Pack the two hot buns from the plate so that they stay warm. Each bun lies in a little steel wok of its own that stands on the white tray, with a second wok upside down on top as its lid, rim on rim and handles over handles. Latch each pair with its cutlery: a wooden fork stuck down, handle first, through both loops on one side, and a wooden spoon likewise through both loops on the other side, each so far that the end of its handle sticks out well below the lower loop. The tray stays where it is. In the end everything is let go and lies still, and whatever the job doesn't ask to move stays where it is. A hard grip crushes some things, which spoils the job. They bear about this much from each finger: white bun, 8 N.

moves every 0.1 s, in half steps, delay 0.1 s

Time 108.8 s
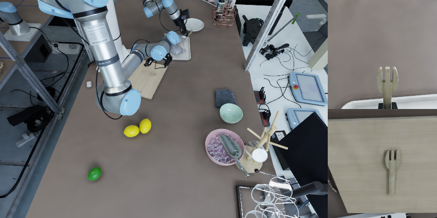C556 R471731500445581520466500406033 L550736590554584494490499400014

L482536504
L488522503
L494512503
L496506504
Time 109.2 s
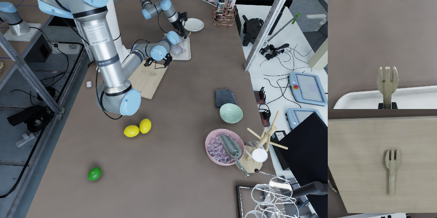C556 R471731500445581520466500406033 L547741590555584494490499400014

L498504504
L498502504
hold
hold
hold
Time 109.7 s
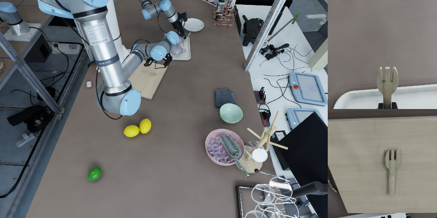C556 R471731500445581520466500406033 L547741591555584494491499400014

hold
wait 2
L502500498500500500514
L502500498500500500512
L500500498500500500512
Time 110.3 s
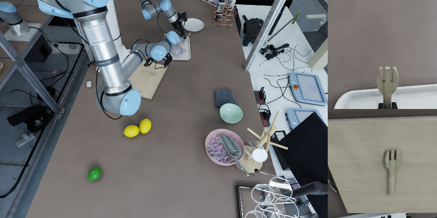C556 R471731500445581520466500406033 L547741591555584494491499400014

L500500498500500500512
L500500500500500500506
hold
hold
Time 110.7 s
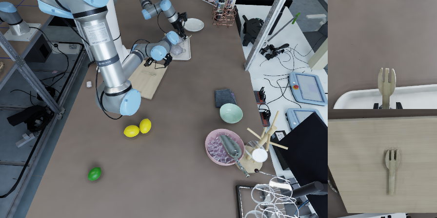C556 R471731500445581520466500406033 L547741591555584494491499400026

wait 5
R508524497 L492472501
R514548496 L484442502
R518578496 L476394523
R518602496 L471356543
R508600499 L475346569
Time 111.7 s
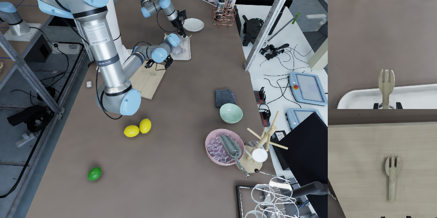C556 R472734499445581520465500406033 L546737591555584494491499400026

R500592502 L482348589
R496564502 L490374588500500500506
R494540503 L495398579500500500506
R496522502 L496430557500500500506
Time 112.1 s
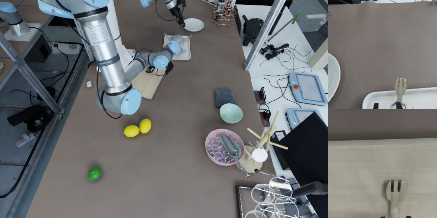C556 R474746499445581520465500406033 L543718601555584494491499400026

R496512502 L498456536500500500506
R496506502 L498476520
R496504502 L499488510
R496502502 L500494504
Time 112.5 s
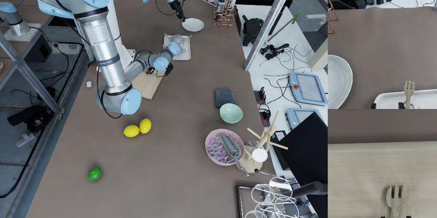C556 R473748499445581520465500406033 L543712606555584494491499400032

L500496502
hold
hold
hold
